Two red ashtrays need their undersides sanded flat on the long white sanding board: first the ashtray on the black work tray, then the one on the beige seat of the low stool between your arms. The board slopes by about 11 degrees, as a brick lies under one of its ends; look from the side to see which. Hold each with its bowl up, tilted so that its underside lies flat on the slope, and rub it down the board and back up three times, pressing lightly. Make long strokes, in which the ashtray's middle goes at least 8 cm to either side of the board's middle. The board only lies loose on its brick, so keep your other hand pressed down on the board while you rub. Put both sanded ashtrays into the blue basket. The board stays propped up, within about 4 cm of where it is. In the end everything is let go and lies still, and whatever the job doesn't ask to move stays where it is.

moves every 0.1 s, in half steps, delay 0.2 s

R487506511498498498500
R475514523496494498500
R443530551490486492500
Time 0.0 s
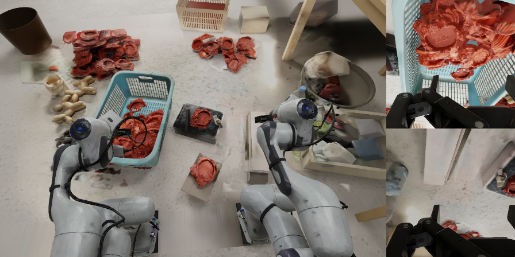C558 R582717392497588547400500493089e577672242 L404718376497588547400501493088e425674228

R416542580487478487500
R386554611479468481500
R371562632473460477500
R363568645467452470465
R362570653464446466465
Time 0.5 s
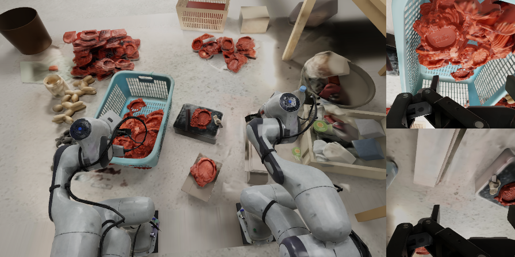C558 R570724399498591541402507481089e579663254 L404718376497588547400501493088e425674228

R364574658460442462466
R366574656458440460482
R371576650456438460500
R371576648456438460500
R373578646458438462500
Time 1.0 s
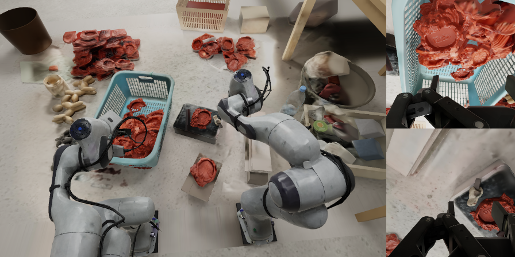C558 R545738422508598521417518447053e573647297 L404718376497588547400501493088e425674228

R375582644460440462500
R381594640464446466500
R385604639466450468500
R404614623471458473500
R421620608477466477500
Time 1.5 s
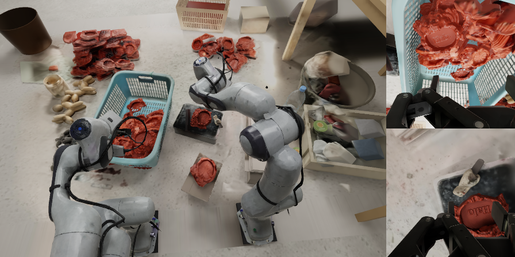C558 R522754445527596503448517416053e559657340 L404718376497588547400501493088e425674228

R452600580485478483500
R477576553490486490500
R494534532496494494500
R505500518
R506480510
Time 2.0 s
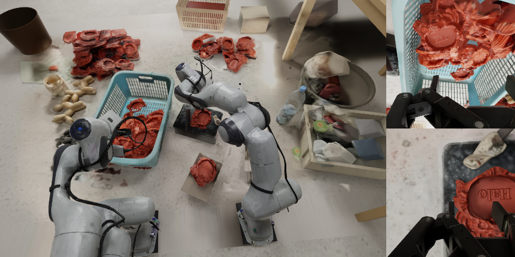C558 R510777459537593496465510407053e545681363 L404718376497588547400501493088e425674228

R506476504
R506480502
R506484500
R504486500
R504490500
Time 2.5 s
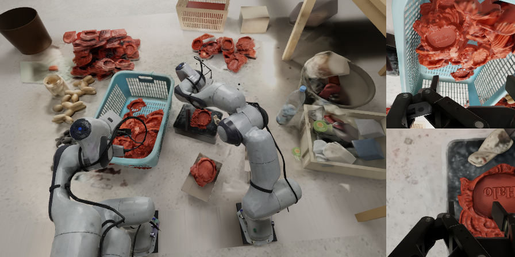C558 R510778461537593496465510407053e545684365 L404718376497588547400501493088e425674228

R502494498
R502498498
R502498498
hold
hold
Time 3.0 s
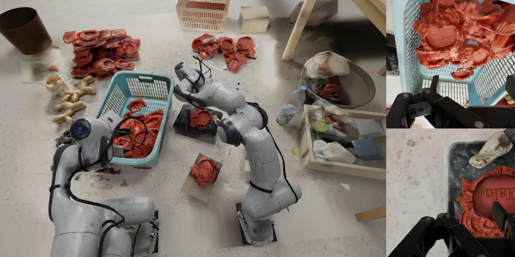C558 R510776461539592497467511406053e544684365 L404718376497588547400501493088e425674228

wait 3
R504516496
R506530496
R512554497
R514574501
R510576504
R508572508
R504558510
R500548510
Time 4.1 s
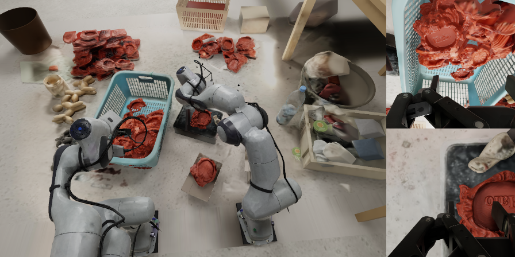C558 R513784459540591495468509406053e544684365 L404718376497588547400501493088e425674228

R497534512504502504500
R495524512504502504500
R493518512506502504500
R493516512506502504500
R493516512504504504500
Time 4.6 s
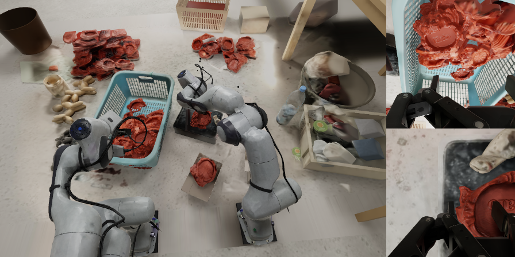C558 R514789459541591495468509406053e544686366 L404718376497588547400501493088e425674228

R494516510504504504500
R496516508504504504460
R496512506502502504460
R496508502502502502460
R496502500500502502465
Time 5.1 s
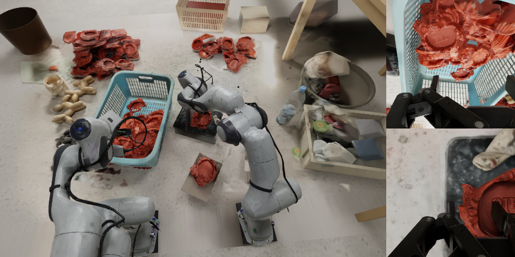C558 R514790461540592497468510406044e544686366 L404718376497588547400501493088e425674228

R496500500500500500480
R496500498500500500481
R498500498500500500481
hold
hold
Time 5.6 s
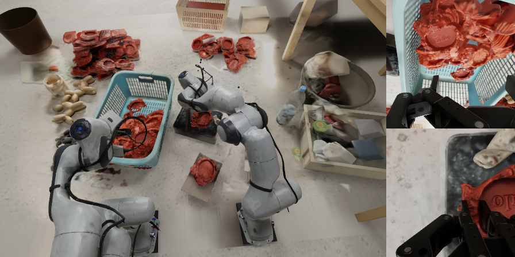C558 R514791461539592497467511406020e545686367 L404718376497588547400501493088e425674228

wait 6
R500482500 L518506501
R500464500 L534510502498502498500
R506420494498504500490 L580524504496506496460
R510378490498508500490 L622536506494508492460
R544368462496520498490 L666548508493512488460
R571378433494528500490 L690556509491516484460
R599418405490536502490 L702560512489520481460
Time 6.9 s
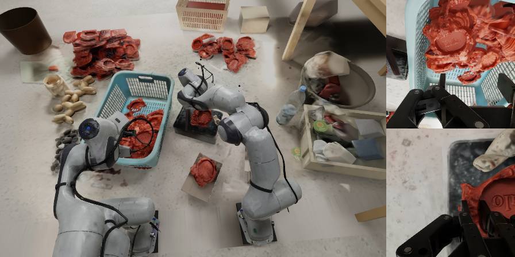C558 R515784461540592497465512407020e546683365 L414722376500589545400502497063e423674228

R618456384488542501490 L704564512487522479460
R628478372488546499490 L704564510483524477469
R631486368488548499490 L706566508481524477484
R624486370490552502490 L706564506479526477495
R620484372492554502490 L710560504479526477500
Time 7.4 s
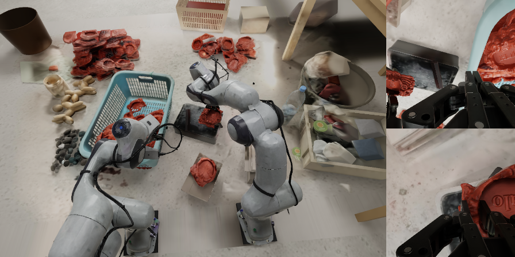C558 R533773448540590484445509417020e554670357 L450733376516591538401513510002e414667236

R616482378494556502490 L712556504479526477500
R614482379494558502490 L714554502479526479500
R612484381496558504490 L714554498479526479500
R610484383496558504490 L714554496481526479500
R610484385496558504490 L715556492483524481500
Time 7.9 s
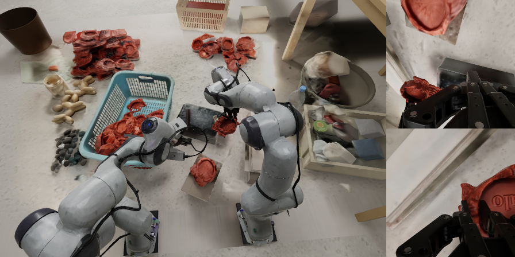C558 R558773427534587465420508440020e564660347 L487744374535591523407529524000e411653260

R608484387496558504490 L715556490485524483500
R606484389498556506490 L715556486487520485500
R603484391498554506490 L717554483489518485500
R601484393500550506490 L717554481492512490500
R599484395500546504490 L717554479496506494500
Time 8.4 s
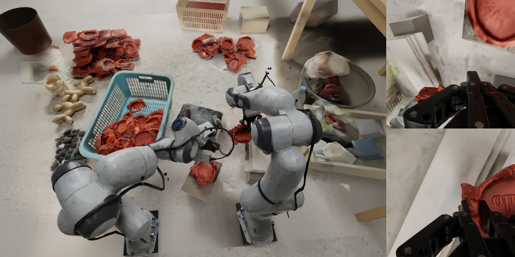C558 R582773406522584451405508471020e572654337 L523755369547588508415542533000e424646287

R585508400502542504490 L717552477
R573530407502538504490 L717552475
R543544432504528506490 L711556476
R518550455504520504490 L705558480
R499540478506512504490 L669564488
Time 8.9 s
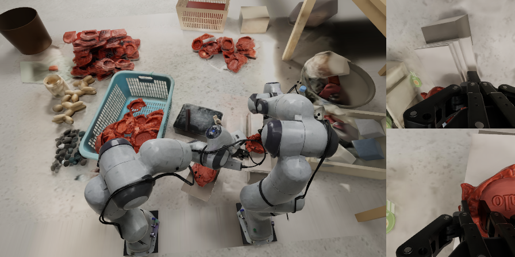C558 R603776387509582444400509497020e578650330 L560764362549587504418544536000e446651305

R488532493504506504490 L634568499
R488518505504504504490 L588566506
R490508510504504504490 L558562509
R491500514504504504490 L534544510
R491496514504504506490 L522528507
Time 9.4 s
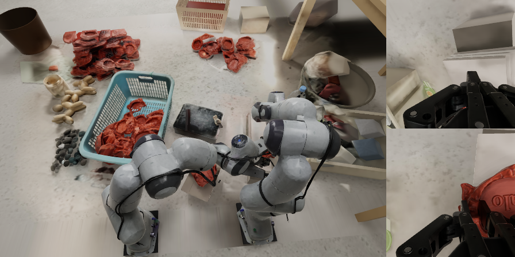C558 R605784381506582444400509503020e579651329 L585777357549587503418545535000e465663314

R491494514504504506490 L516516507
R491494514504504506490 L514510505
R493494512 L512510503
R498492510 L512516501
R498492508 L510520498
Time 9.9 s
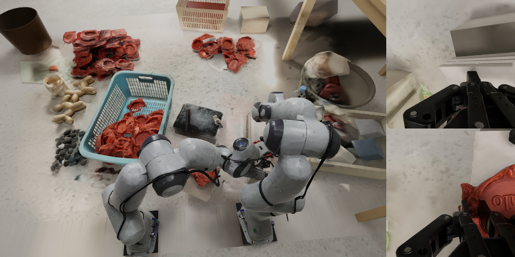C558 R604785381504583444400508504020e579651330 L587783358549587503418545535000e469666317

R498494506 L510526496
R498496502 L508526496
L508526494
R500498496 L506524494
R500498496 L506524494
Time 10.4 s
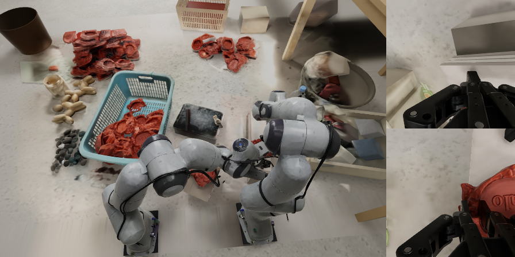C558 R604784383503584446400507505020e579651330 L588783358550586504418546535000e469667317

R500498496 L506524494
R500498496 L506524494
R500498496 L506524494
R500498496 L504524494
L502524494
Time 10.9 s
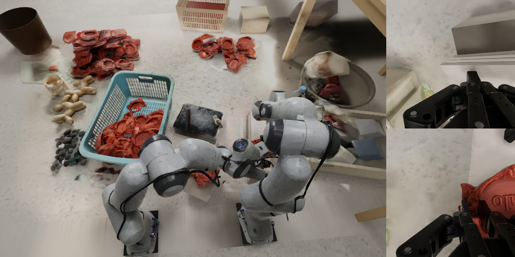C558 R604784383503584445400506504020e579651330 L588783358551586505419546535000e469667317

L502524492
L500524492
L500524492
L500524492
R500508498 L500524492
R500518494 L500524492
R500522494 L500524492
R500526492 L500524492
R502526500 L500524492
R504526510 L500524492
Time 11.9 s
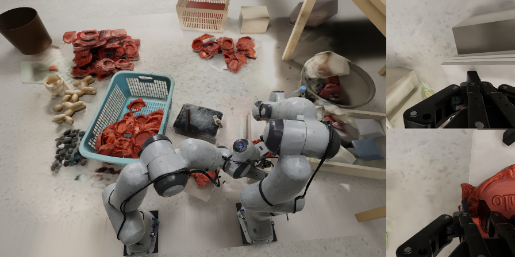C558 R603784382503583445400506504020e579651330 L588783358551586505419546536000e470667317

R505526522 L500524492
R508528532 L500524492
R510528547 L500524492
R513530557 L500524492
R513532563 L500524492
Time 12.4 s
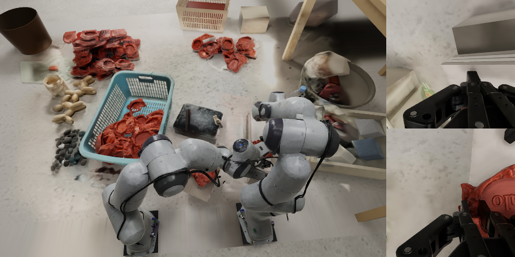C558 R604786383503583444400506505020e579651332 L588783358551586505419546536000e470667317

R513532565 L500524492
R513532565 L500524492
R511532565 L500524492
R509530563 L500524492
R507528560 L500524492
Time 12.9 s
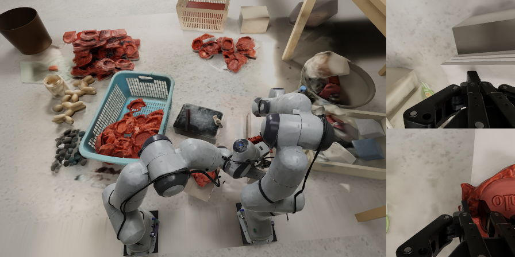C558 R606788392503584446400506505020e579655339 L588783358551586505419546536000e470667317

R507528560 L500524492
R505528560 L500524492
R505528560 L500524492
R505528558 L500524492
R505528558 L500524492
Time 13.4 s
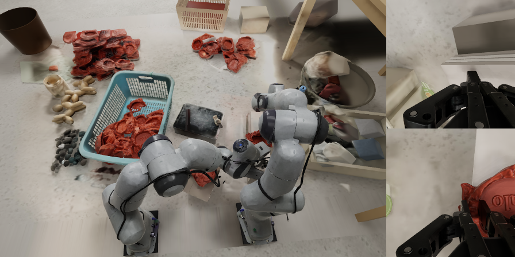C558 R608790402503584446400507505020e580659347 L588783358551586505419546536000e470667317

R507528558 L500524492
R507530558 L500524492
R507530558 L500524492
R507530558 L500524492
R507530558 L500524492
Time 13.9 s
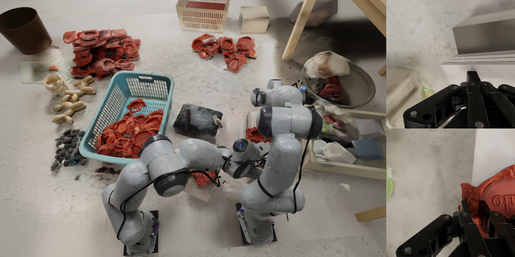C558 R609792411504584446400507504020e580665354 L588783358551586505419546536000e470667317

R507530558 L500524492
R507530558 L500524492
R509530557 L500524492
R509530557 L500524492
R507532558 L500524492
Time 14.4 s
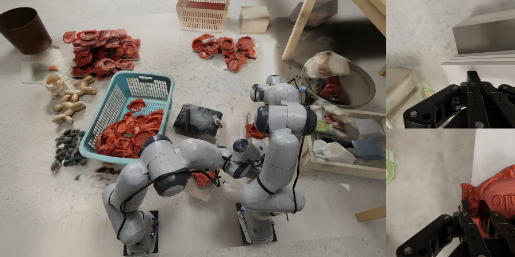C558 R610794421504584446400508504020e580671361 L588783358551586505419546536000e470667317

R507532558 L500524492
R505532558 L500524492
R505530558 L500524492
R505530552 L500524492
R506528546 L500524492
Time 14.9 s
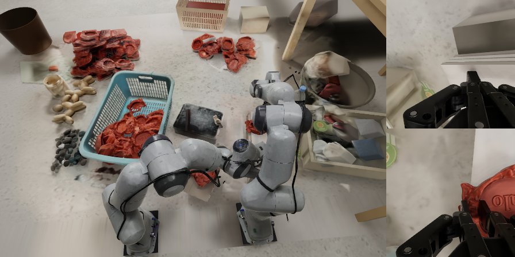C558 R611796430504584446400508504020e581678367 L588783358551586505419546536000e470667317

R503524526 L500524492
R500522508 L500524492
R496518490 L500524492
R495514476 L500524492
R492512460 L500524492
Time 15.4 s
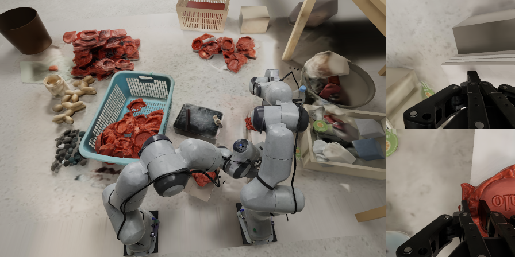C558 R612797436505584445400508504020e582683370 L588783358551586505419546536000e470667317

R489508445 L500524492
R487506433 L500524492
R487506431 L500524492
R487506431 L500524492
R487504431 L498524492
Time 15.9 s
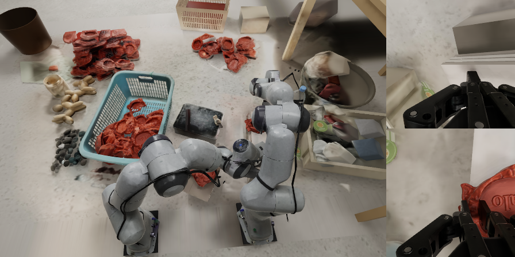C558 R611796431503583444400507504019e582680368 L588783358551586505419546536000e470667317

R487506431 L498524492
R489506431 L498524492
R489504431 L498524492
R491504431 L498524492
R491504431 L498524492
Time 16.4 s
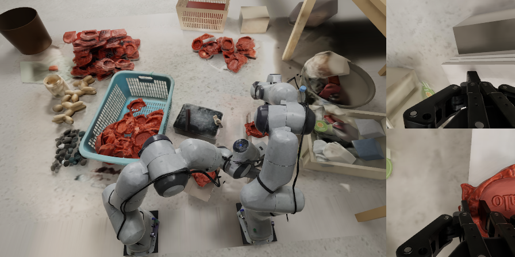C558 R609794422501583444400505505020e581673362 L589783358551586505419546536000e470667317

R493504432502498494490 L498524492
R495504432502498494490 L498524492
R497504432502498492490 L498524492
R497506432502498492490 L496524492
R497506432502498492490 L496524492
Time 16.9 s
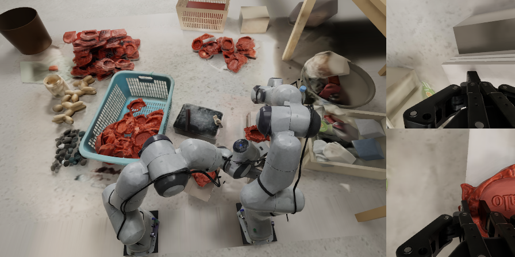C558 R607792412500583444400503506020e581666356 L589783358551586505419546536000e470667317

R497504432502498492490 L496524492
R497504432502498492490 L496524492
R499504432502498490490 L496524492
R499504432504500490490 L496524492
R497504432504500490490 L496524492
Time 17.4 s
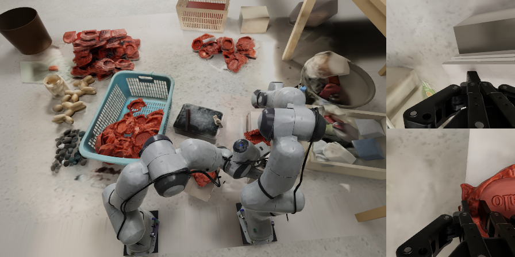C558 R605790402499583443400503505019e580660348 L589783358552586506419546536000e470667317

R497504432504500492490 L496524492
R497504432502498492490 L494524492
R499504432502498492490 L494524492
R499504434502498490490 L494524492
R499504434504498490490 L494524492
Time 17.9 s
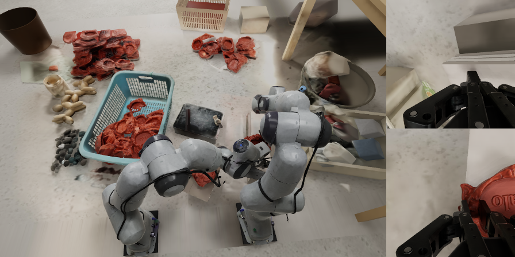C558 R604788393499583444400503505020e580656341 L589783358552586506419546536000e470667317

R499504440504498490490 L494524492
R501506446504500492490 L494524492
R502508462504500492490 L494524492
R505510474504500492490 L494524492
R508502490504498490490 L494524492
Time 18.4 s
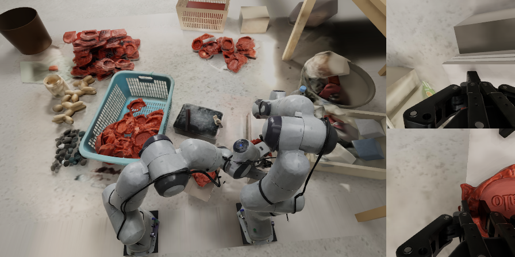C558 R603786384499582443400503505020e579652334 L589783358552586506419547536000e470667317

R510492502504498490490 L494524492
R510494504504498490490 L494524492
R510494504504498490490 L494524492
R510496502502498490490 L494524492
R510498500502500490490 L494524492
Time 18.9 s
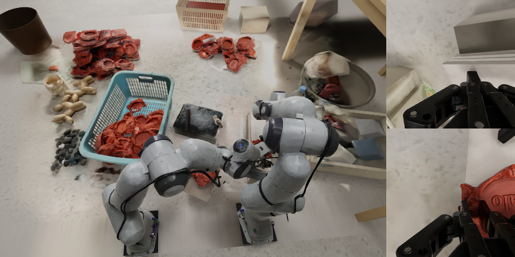C558 R602785383499583444400503505020e579652332 L589783358552586506419547536000e470667317

R512500499500500490490 L494524492
R512500499500500490490 L494524492
R508500498502498492490 L494524492
R504500500 L494524492
L494524492
